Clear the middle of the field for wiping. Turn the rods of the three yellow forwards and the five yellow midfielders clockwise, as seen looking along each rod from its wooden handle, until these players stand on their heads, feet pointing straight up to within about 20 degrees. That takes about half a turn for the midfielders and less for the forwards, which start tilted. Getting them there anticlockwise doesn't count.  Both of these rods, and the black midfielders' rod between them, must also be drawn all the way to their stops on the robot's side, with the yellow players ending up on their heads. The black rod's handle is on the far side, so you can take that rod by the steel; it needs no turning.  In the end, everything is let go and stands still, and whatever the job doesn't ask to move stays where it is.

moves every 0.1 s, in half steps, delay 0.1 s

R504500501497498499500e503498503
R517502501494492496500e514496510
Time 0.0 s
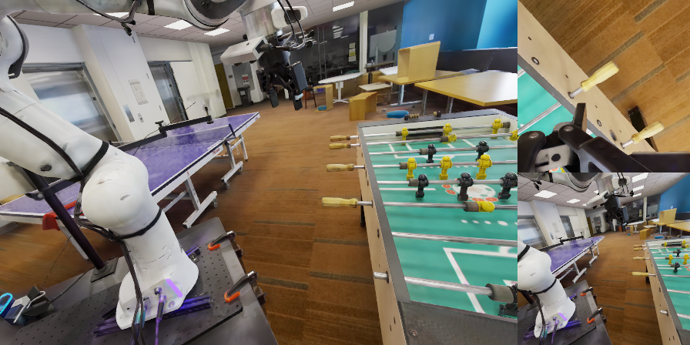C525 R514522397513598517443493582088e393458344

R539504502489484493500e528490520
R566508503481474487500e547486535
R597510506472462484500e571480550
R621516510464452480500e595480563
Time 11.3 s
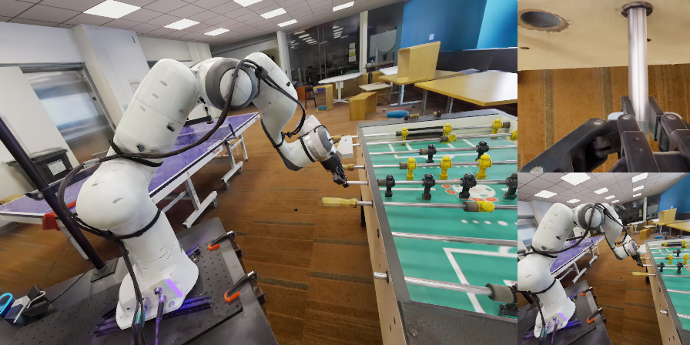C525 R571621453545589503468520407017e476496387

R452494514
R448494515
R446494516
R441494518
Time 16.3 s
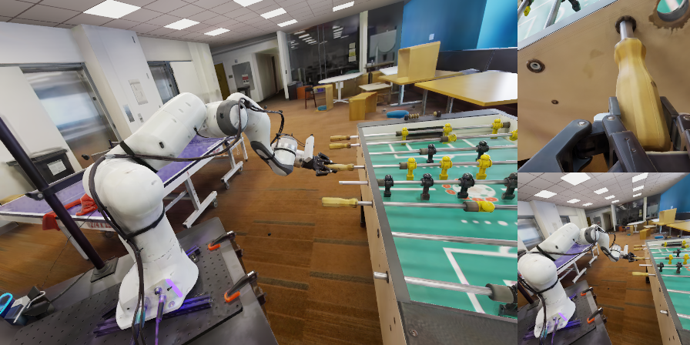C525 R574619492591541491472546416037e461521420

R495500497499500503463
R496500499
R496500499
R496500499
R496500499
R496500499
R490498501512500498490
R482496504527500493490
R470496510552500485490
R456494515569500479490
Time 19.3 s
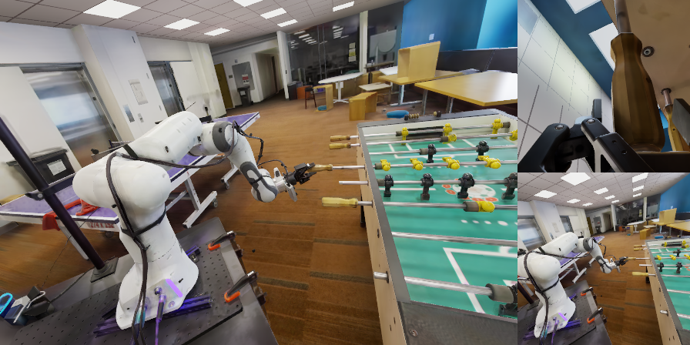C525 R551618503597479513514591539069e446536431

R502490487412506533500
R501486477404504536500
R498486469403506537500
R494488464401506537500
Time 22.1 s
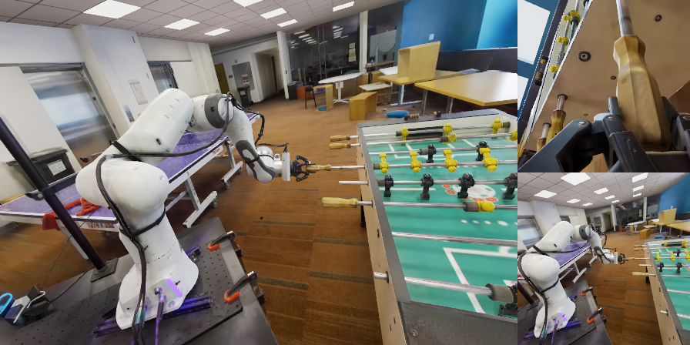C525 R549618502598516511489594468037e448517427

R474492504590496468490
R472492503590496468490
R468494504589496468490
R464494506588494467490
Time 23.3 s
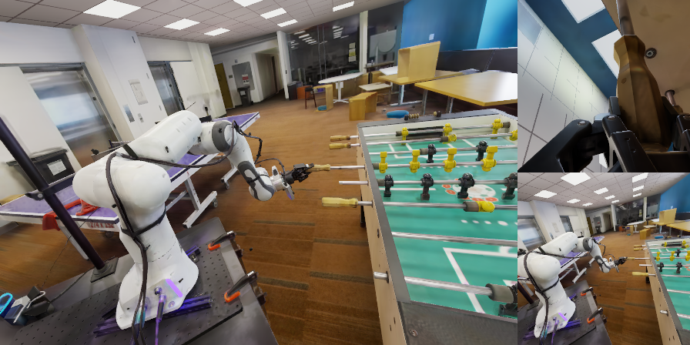C525 R549616502597478508516587547037e445537431

R459500509503496495490
R459500509503496495490
R476500504503496495540
R493500498503496495540
R491500499503496495540
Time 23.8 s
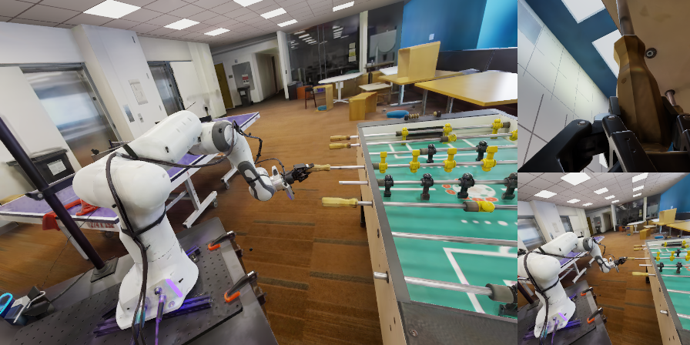C525 R548616502597478508516587547045e445537431

R495500497503498495538
R465506495503498497529
R434512490501496497519
R391516483492496501510
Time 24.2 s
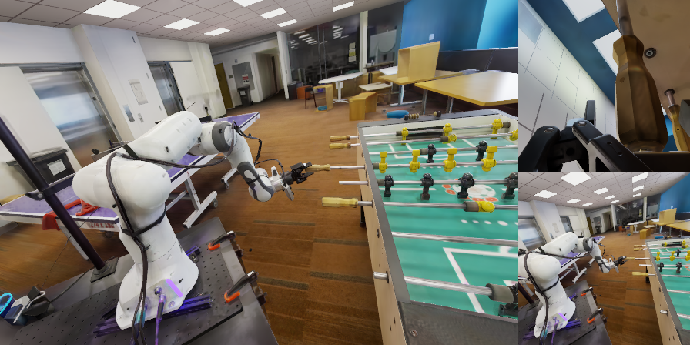C525 R546617502597477508516587547083e443537432

R361518475480496504500
R346506463460498513500
R343488453441498520500
R363468444422498526500
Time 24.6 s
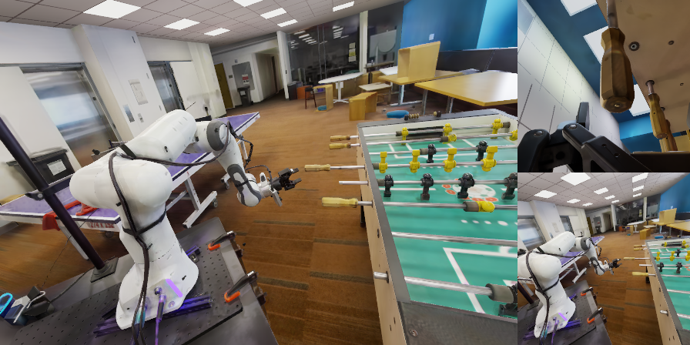C525 R526624502598483513512593534084e437531434

R384454435411498532500
R412452430404498536500
R429452425401498539500
R443454424399498540500
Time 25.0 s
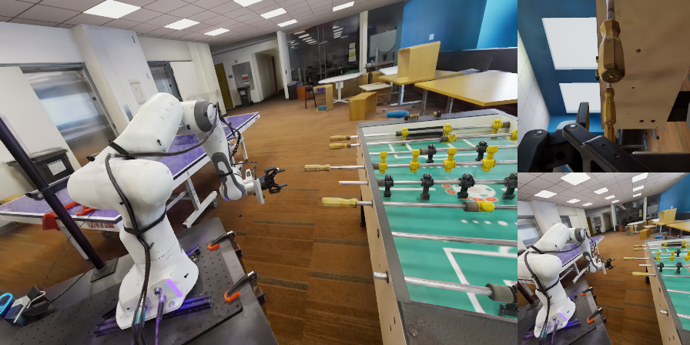C525 R511621498598504517498599489084e433512432

R451460423399498540500
R462464424399498540500
R469468426401498539500
R476474428401498539500
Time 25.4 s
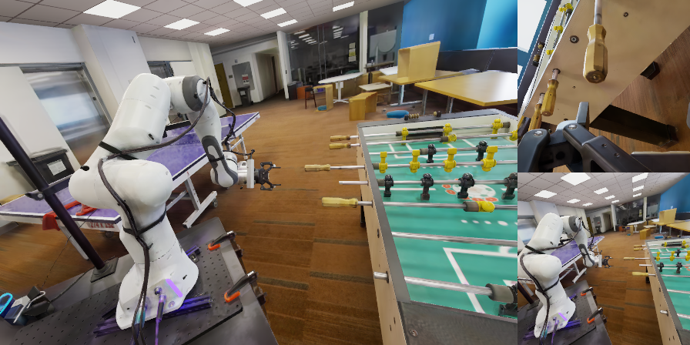C525 R505616491595529508481579442084e433496424

R479478431404498540500
R484482434404498540500
R489486436404498540500
R497490440404498540500
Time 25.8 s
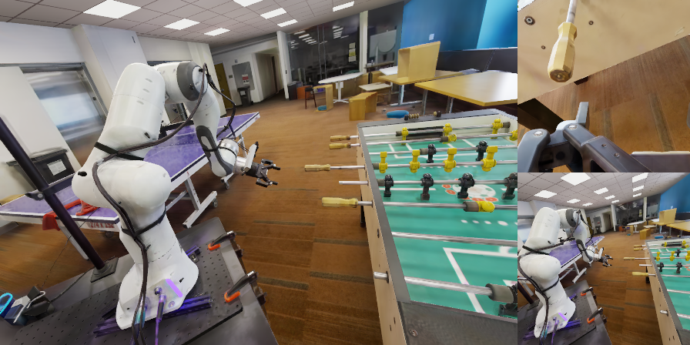C525 R503614484588546488469537412084e435489419

R504492444403500539500
R512494441403500537500
R516498442403502537500
R522508440403502537500
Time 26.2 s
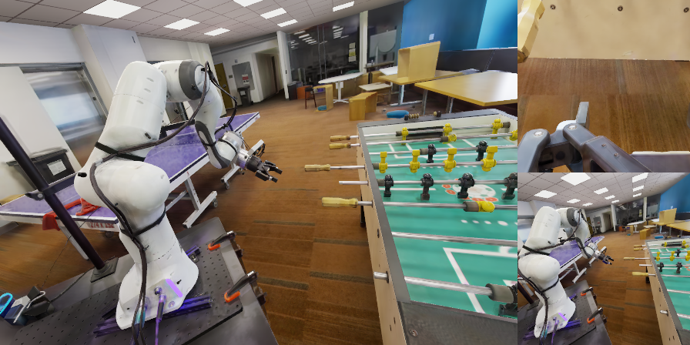C525 R505611476579550465468484406084e438490419

R526514439403504537500
R534518436403504537500
R541520432402506535500
R553522424402506535500
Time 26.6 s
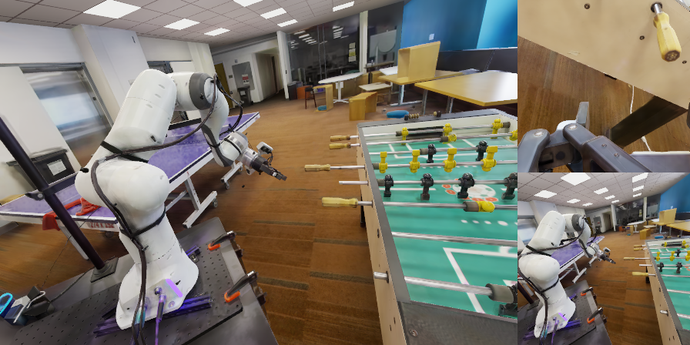C525 R510611467571540442476436427084e441500423

R563522416402506535500
R577524403407508531500
R587522393412506527500
R594516391427504522500
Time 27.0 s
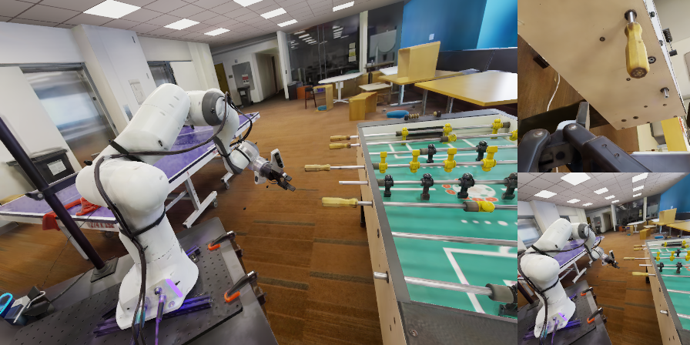C525 R520615452564521426490407465084e446513427

R600508389440502516500
R600500389455500511500
R600492389466498505500
R589488401476498504500
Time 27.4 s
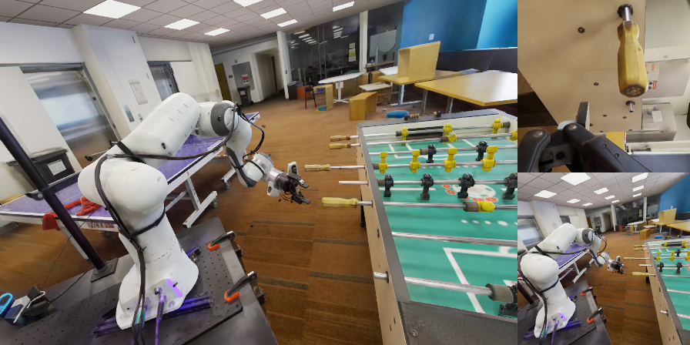C525 R534618435561506421498401490084e453521426

R577490409484496501500
R560490427490494501500
R547490440494492500500
R535488454496492499500
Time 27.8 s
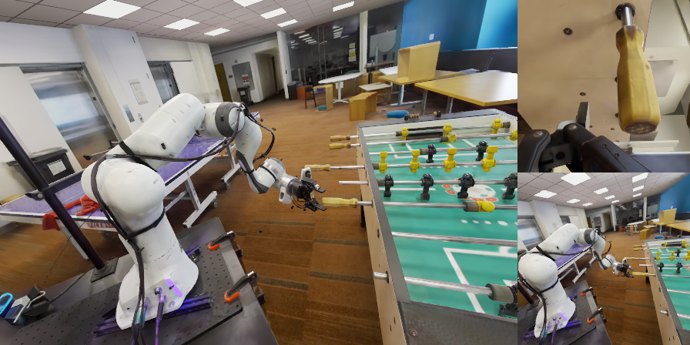C525 R545619423560503420499400496084e458522423

R528486463497494499500
R520484472498494501485
R516482478500494500485
R511482484500494500477
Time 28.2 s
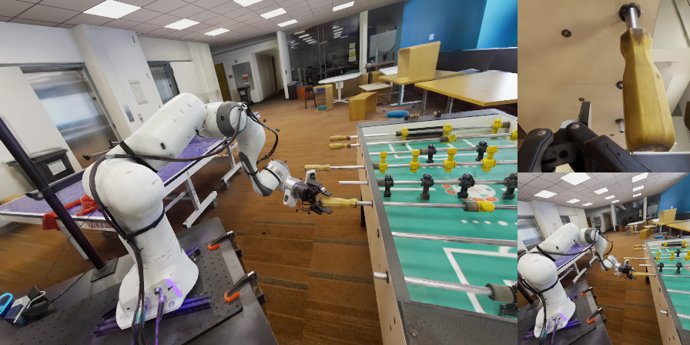C525 R548619419560502420499400496070e459522421

R508482487497494499487
R506482487497494499479
R504482488497494499487
R503482491497494499481
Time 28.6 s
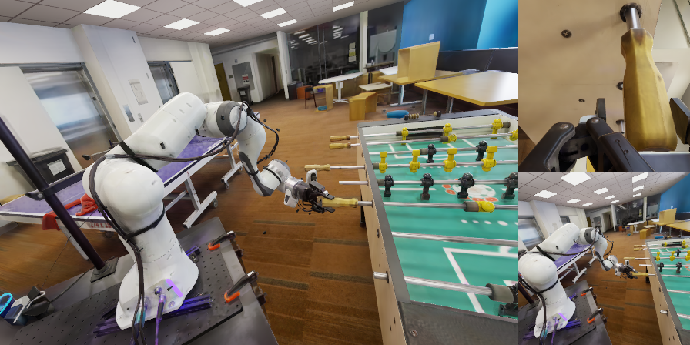C525 R548619419560502420499400496050e460521421

R502482493499494498489
R501486496499494498460
R497490497500494500460
R497492497500496500461
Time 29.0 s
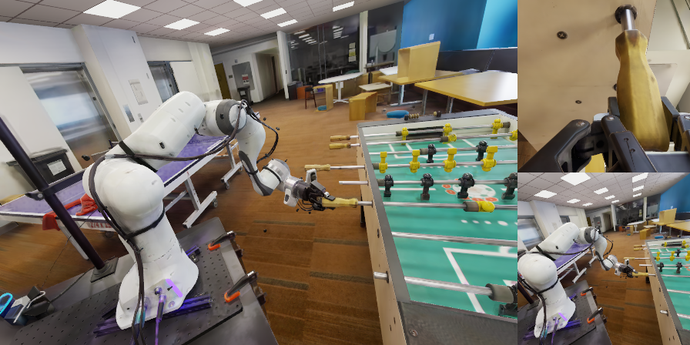C525 R548618419561502421499400497037e459520421

R499492496500496500463
R499492496500496500463
R497492497500496500463
R499492496
R499492496
R497492497
R497492497
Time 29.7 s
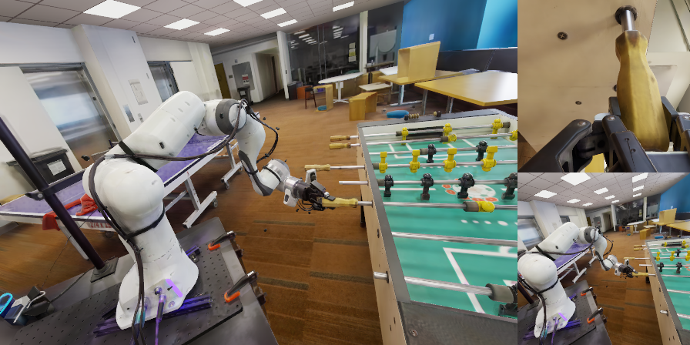C525 R548618419562502422499400497037e459520421

R496492495
R496492495
R484496501508500493490
R471498508520502489490
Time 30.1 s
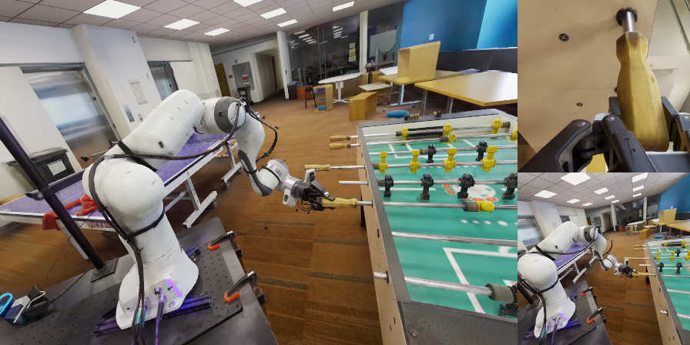C525 R548618419563503423500400495037e459517421

R448500515539502483490
R427500522554504480490
R404502530566504476490
R392502536572506476490
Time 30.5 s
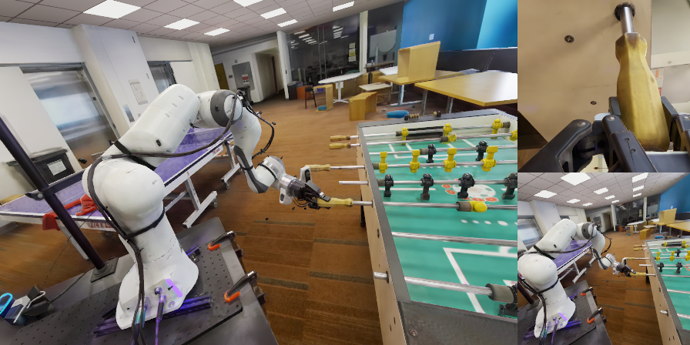C525 R542618422565514425492403475037e456510419

R382502539574506475490
R377502541574506475490
R375502542574504475490
R375502542573504478490
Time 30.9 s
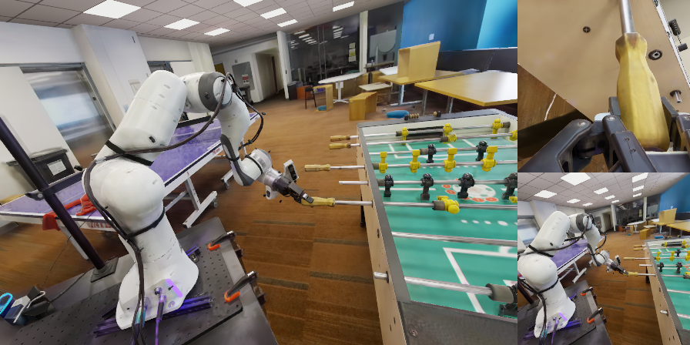C525 R526619427568531433481420443037e451497416

R380502540573504478490
R386500538571504479490
R399500533571504479490
R411500530571504479490
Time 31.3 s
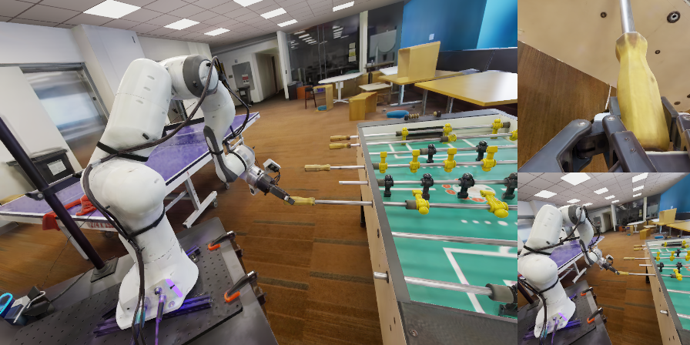C525 R509619434572545447473448419037e444486412

R430500523570504477490
R445500518570502477490
R462500513570502477490
R473498509570502477490
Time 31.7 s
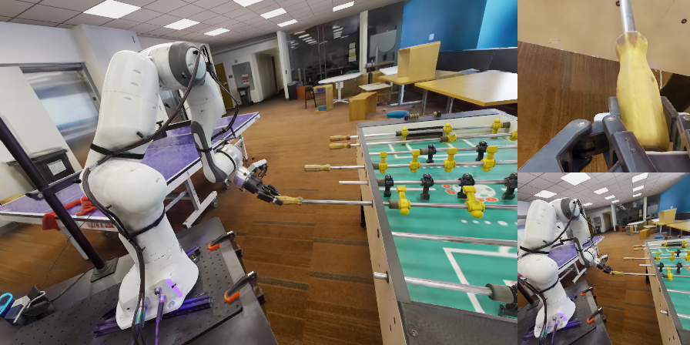C525 R500619438578552464469483407037e440479408

R479498507570502477490
R483498506570502477490
R485498505570502477490
R485498505568502477490
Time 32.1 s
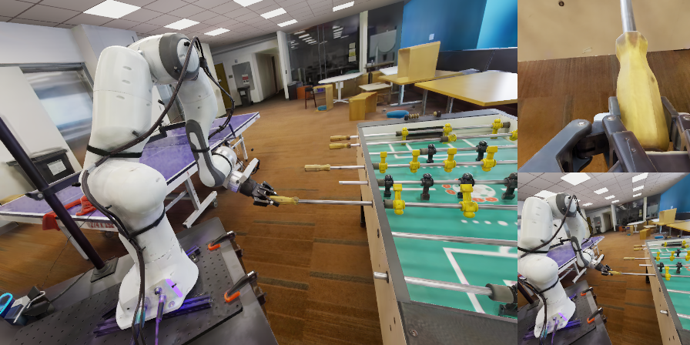C525 R497619439584551483469520407037e437476405

R485498505568502477490
R487498504570504477490
R489498504560504478490
R484498503553506480490
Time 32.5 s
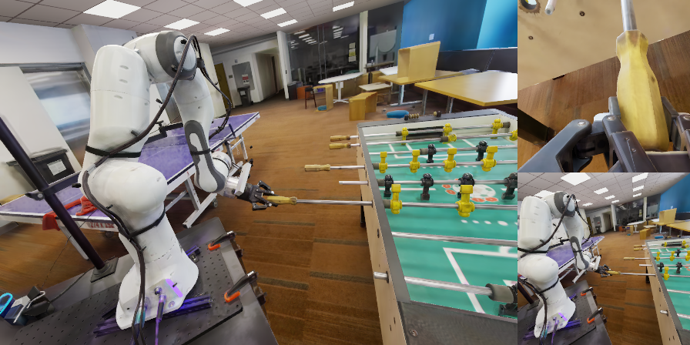C525 R496619440589546500474552419037e436475405

R480498504535506486490
R475498506525504492490
R471500508515504495490
R467500509511502496490
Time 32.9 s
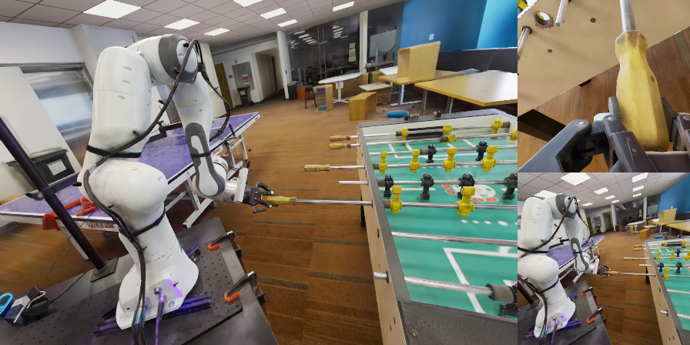C525 R496619441591541504475563426037e436476406

R467500509509502497490
R467500509508502497490
R467500509508502497490
R467500509508502497490
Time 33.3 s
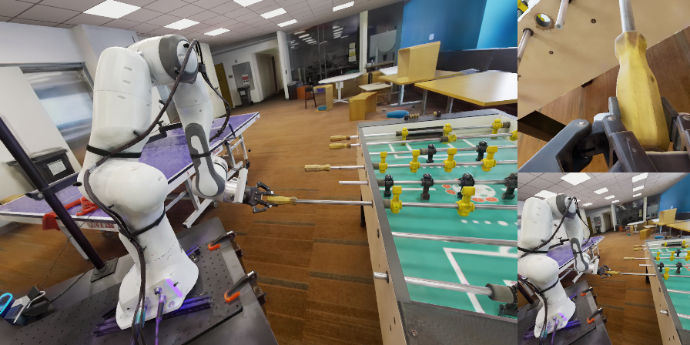C525 R496619441591541504475563427037e436476406

R467500509506502498490
R467500509506502498490
R467500509506502498490
R467500509506502498490
R480500503506502498540
R493500498506502498540
R493500498506502498540
R498498507508502497533
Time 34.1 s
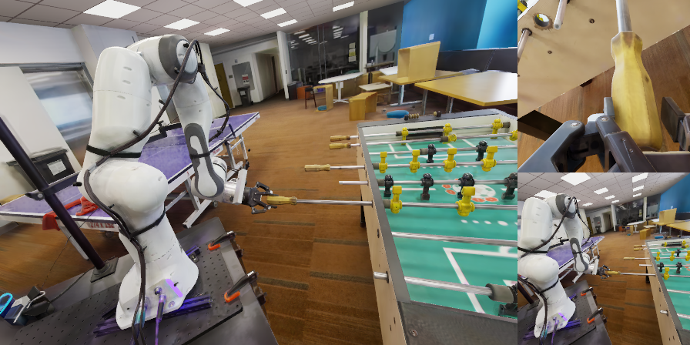C525 R495619438591541504475563426054e436476406

R498472501506502498533
R494446496506500498524
R495412491501498504514
R497388491497494509505
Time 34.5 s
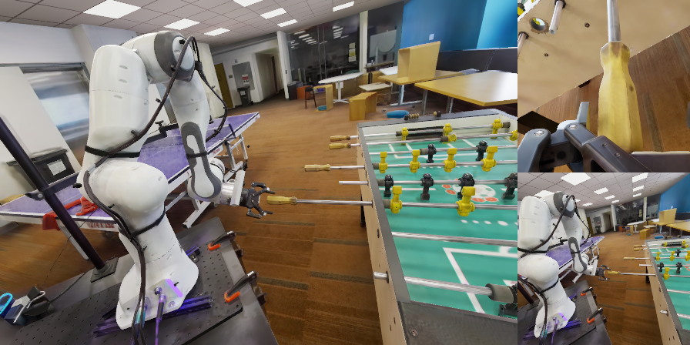C525 R493616434591542505475563426088e433471400

R507368496491492516500
R518354498488492521500
R527364504487492519500
R528380508491494516500
